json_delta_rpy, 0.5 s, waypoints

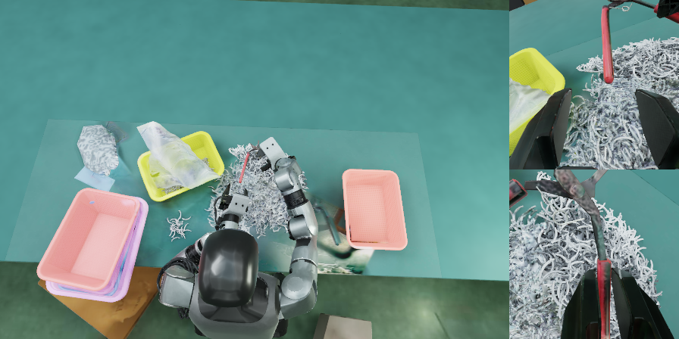R 429 -67 112, 51 31 -80, 61 -79 9, 10. L 315 35 118, 95 -7 -29, -16 -94 -29, 49. Camera -4 -31 1113, 37 2 -93, 7 -100 1

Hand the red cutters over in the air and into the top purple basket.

{"right": {"position": {"x": 0.4, "y": 0.6, "z": 1.2}, "rotation": {"roll": 0.1, "pitch": -0.1, "yaw": 0.1}, "grip": 0.00}, "left": {"position": {"x": 64.9, "y": -22.7, "z": 6.4}, "rotation": {"roll": 3.6, "pitch": 0.1, "yaw": -0.4}, "grip": 0.44}}
